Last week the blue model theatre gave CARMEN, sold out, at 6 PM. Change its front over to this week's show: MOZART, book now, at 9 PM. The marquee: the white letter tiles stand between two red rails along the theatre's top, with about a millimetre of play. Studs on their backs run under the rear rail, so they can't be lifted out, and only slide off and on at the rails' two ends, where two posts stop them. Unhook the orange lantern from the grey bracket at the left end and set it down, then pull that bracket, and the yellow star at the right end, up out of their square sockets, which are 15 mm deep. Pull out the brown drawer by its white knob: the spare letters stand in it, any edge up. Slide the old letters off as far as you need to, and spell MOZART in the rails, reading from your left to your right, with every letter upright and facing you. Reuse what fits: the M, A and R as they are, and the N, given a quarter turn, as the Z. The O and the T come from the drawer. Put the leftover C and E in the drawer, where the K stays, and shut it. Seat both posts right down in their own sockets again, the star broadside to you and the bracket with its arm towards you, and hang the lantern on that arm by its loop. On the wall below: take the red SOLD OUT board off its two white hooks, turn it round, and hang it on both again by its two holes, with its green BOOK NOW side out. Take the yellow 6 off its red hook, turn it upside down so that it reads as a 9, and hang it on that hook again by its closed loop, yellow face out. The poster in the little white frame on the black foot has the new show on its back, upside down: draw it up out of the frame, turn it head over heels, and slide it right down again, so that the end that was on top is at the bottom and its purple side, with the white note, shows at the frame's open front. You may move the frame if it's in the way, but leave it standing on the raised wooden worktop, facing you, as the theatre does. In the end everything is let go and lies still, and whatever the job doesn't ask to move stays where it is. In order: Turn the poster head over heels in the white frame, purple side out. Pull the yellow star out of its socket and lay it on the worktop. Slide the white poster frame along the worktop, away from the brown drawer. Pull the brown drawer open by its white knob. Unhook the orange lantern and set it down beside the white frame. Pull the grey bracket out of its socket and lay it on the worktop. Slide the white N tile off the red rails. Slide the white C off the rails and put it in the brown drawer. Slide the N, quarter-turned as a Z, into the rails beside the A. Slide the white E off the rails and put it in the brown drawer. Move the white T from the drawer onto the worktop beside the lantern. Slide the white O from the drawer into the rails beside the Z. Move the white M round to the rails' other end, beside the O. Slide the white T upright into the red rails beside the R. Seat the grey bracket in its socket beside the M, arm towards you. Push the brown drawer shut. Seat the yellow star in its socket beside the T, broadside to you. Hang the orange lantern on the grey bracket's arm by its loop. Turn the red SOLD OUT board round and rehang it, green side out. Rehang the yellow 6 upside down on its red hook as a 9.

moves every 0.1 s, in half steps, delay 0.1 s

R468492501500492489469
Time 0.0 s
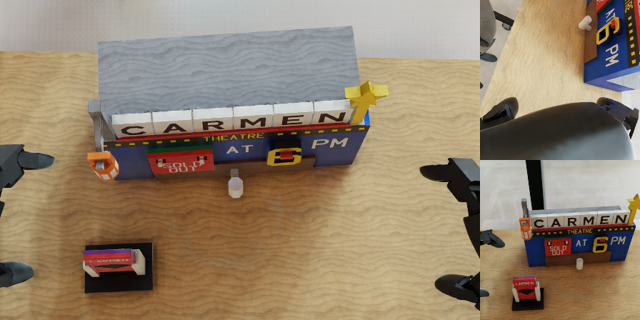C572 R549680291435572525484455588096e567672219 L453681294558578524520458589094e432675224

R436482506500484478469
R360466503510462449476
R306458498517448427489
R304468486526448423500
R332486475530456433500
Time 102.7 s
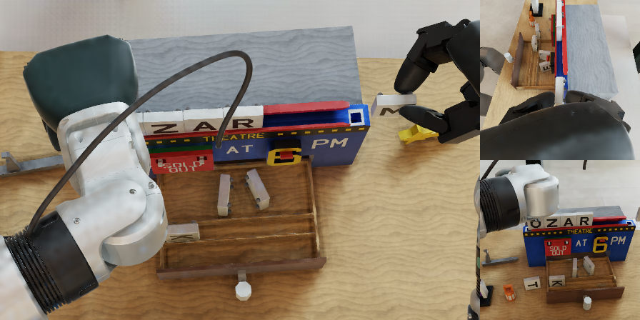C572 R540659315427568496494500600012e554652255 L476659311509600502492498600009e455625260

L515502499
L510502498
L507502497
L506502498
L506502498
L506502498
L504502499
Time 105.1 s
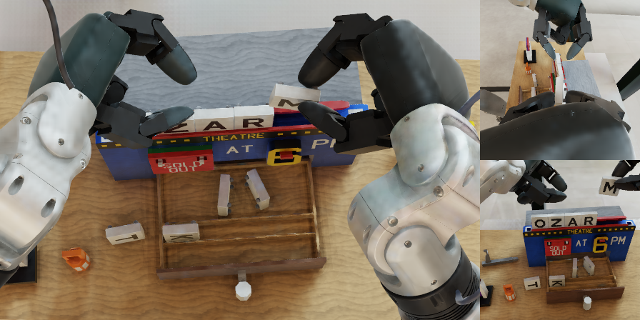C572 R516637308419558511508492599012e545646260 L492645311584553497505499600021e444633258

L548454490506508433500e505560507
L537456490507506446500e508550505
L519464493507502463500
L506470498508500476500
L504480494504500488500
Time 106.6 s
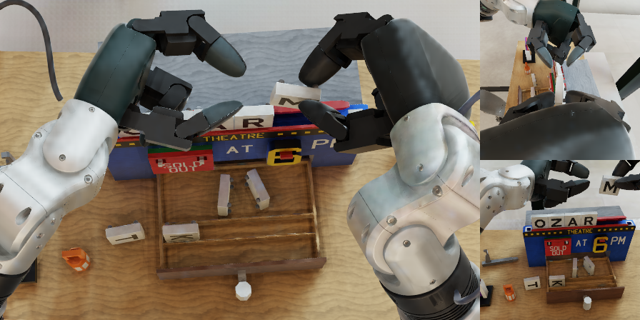C572 R516637308419558511508492599012e545646261 L501637309599511493508493599021e445645260

hold
L519504499507504497500
L540506498512508493500
L551506498512508493500
L549506498508504499500
L529506502
L513502501
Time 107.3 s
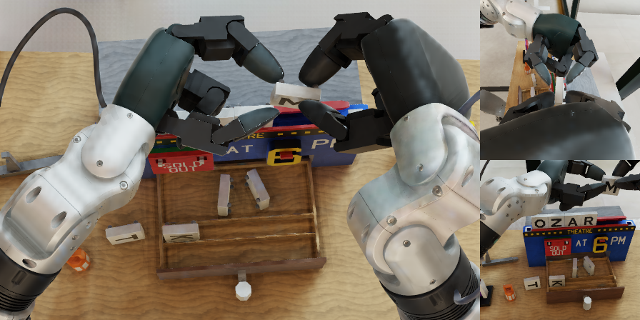C572 R516637308419558511508492599012e545646261 L509639308599507489512488599021e449647261

hold
hold
hold
hold
hold
hold
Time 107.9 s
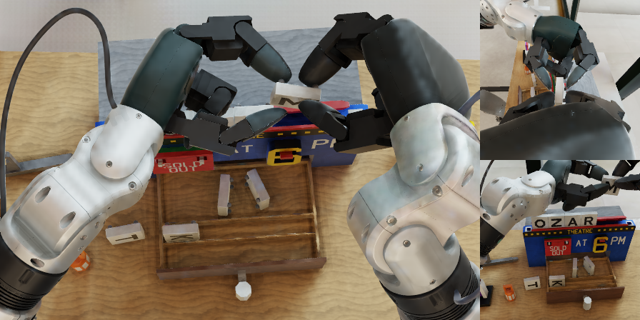C572 R516637308419558511508492599012e545646261 L510639309599508489512488599021e450647261

hold
L500500500500500500478
L500500500500500500478
L500500500500500500485
L502500499499500498494
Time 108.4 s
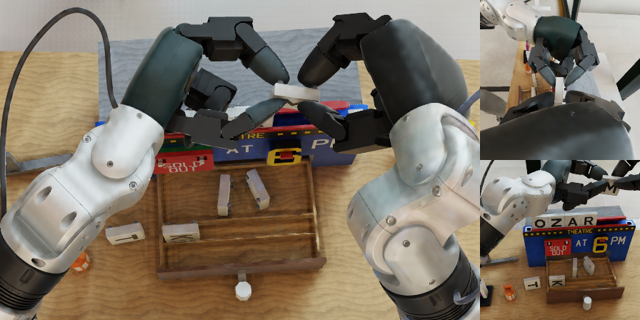C572 R516637308419558511508492599012e545646261 L510639309599508490512487598010e450647261

L502500499499500498494
L502500499499500498494
hold
hold
R500500500500502500519
R500500500498502501519
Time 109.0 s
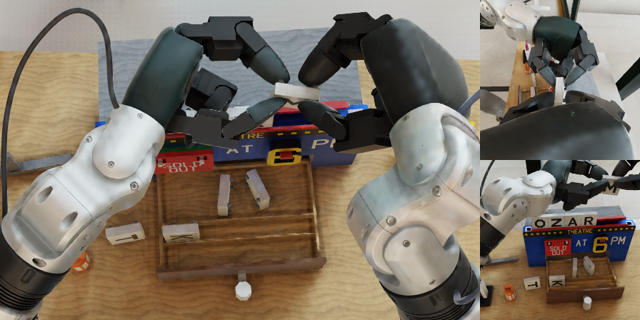C572 R516637308419558511508492599012e545646260 L510639309599508490511487599010e450647261

R525482497500500500515
R548464492500500500510
R596456493500498500507
R624460495497496499506
R603482499498494501505 L465502503
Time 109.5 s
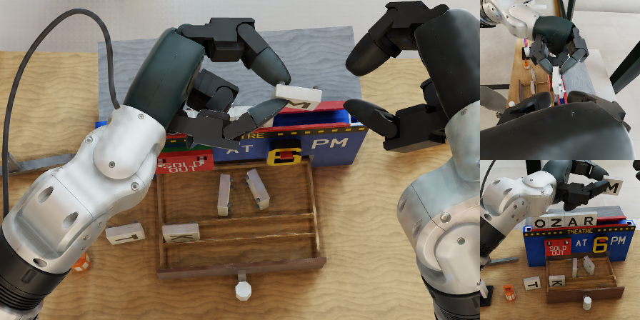C572 R525632308420559514511491599021e550643259 L510639309599508489511487599009e450647261

R561506502497494503505 L431502505497496499494
R520512501499494503505 L359510507493490494494
R509506501 L311514504490488491494
L311522498490486491494
L345522493494488490494
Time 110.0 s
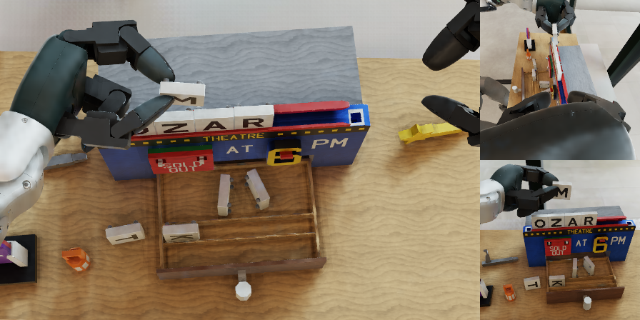C572 R539631308420559512509492599022e556642257 L487643311600507497504492600009e437649254

L378544496494486490494
Re509496495 L392562499493484492494
Re510496494 L441570502493488494494
L480568503496492495494
R496502500 L513548506
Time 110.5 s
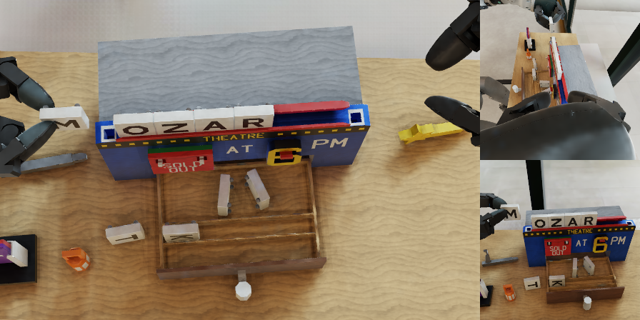C572 R539631308420559512509492599022e557641256 L461656310600499507493500600009e428653243

L523532504
L516516502
L508508499
L500506500
L499506498e504510499
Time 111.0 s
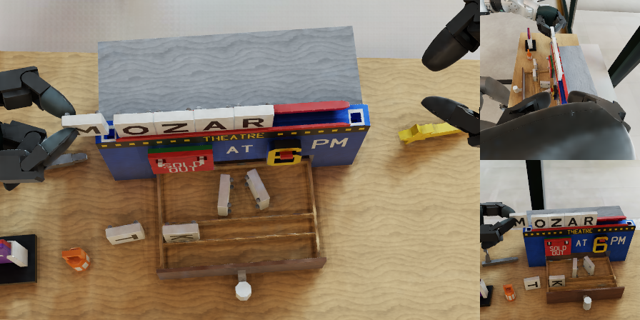C572 R539631308420559512509492599022e557641256 L464660310600498508492500600009e429657243

L497506499
L496500500
L496498501
hold
hold
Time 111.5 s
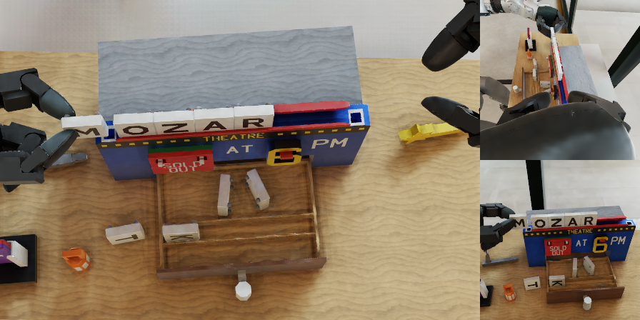C572 R539631308420559512509492599022e557641256 L464661310600499508492500600009e430658243

hold
hold
hold
hold
hold
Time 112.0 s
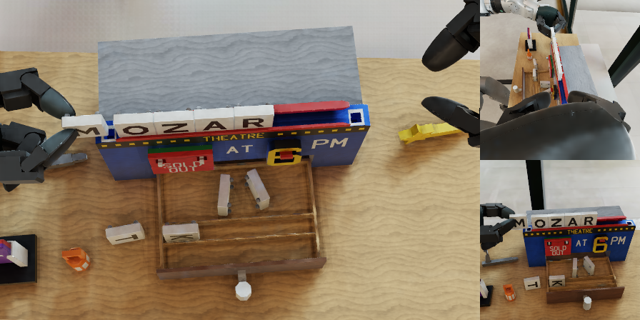C572 R539631308420559512509492599022e557641256 L464661310600499508492500600009e430658243

L503504501496502500494
L507506502489502500494
L511506502489502500494
L515508501492500501494
L517506500
L519502499
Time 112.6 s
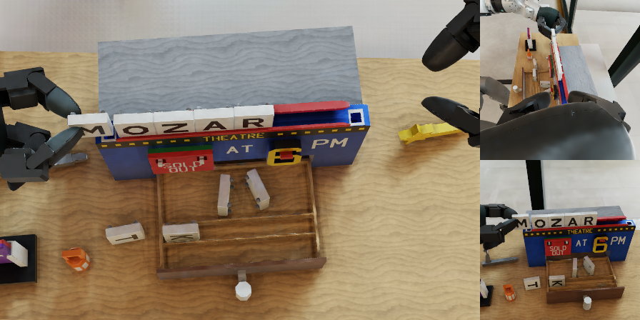C572 R539631308420559512509492599022e557641256 L465662311600500508492505600009e431657244

L521500498
L521500498
L522500500
L522498500
L520498501
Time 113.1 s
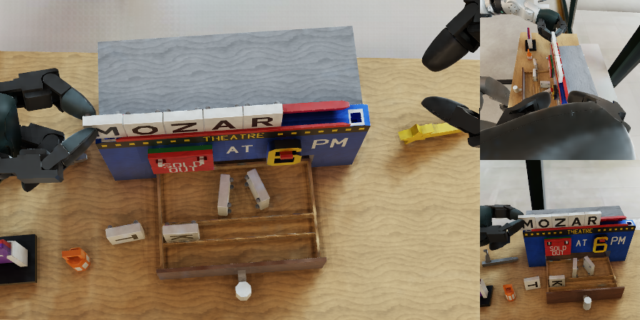C572 R539631308420559512509492599022e557641256 L469662311600500508492506600009e431658245

L520498501
L522500500
L520500501
L520498501
L520498501
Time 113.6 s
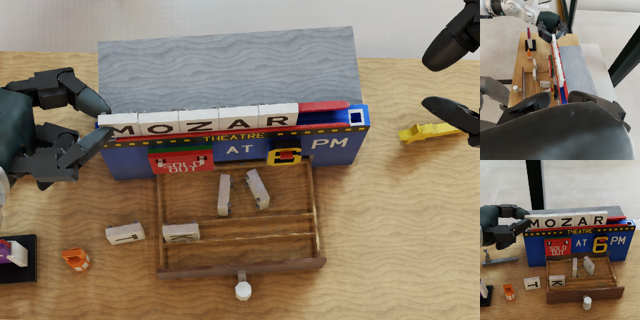C572 R539631308420559512509492599022e557641256 L472662311600500508492506600009e432659246

L520498501
L515498501
L508498499
L506498500
L504498500
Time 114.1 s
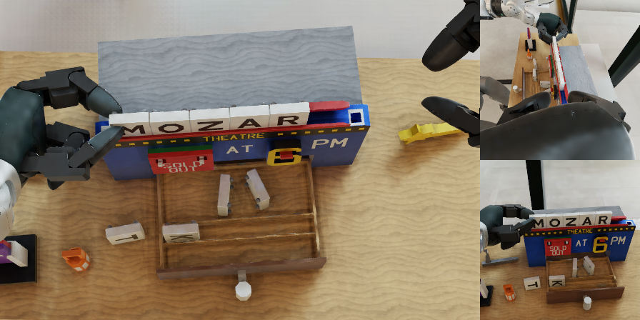C572 R539631308420559512509492599022e557641256 L474662311600500508492506600009e433659247

L504498499
L504498499
L504498499
hold
hold
hold
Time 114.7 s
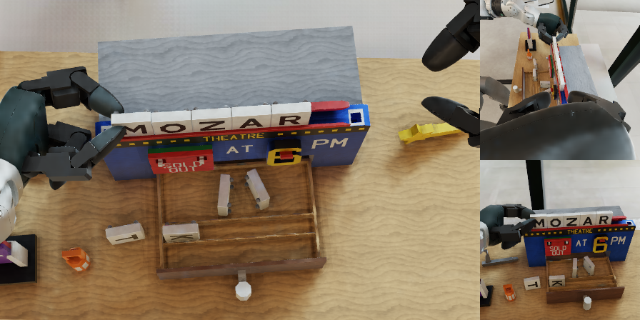C572 R539631308420559512509492599022e557641256 L475662311600500508492506600009e433659247

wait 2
L500500500499502498521
L500500500500502500521
L471500498500500500516
L445502497500498500510
L433506487496492517508
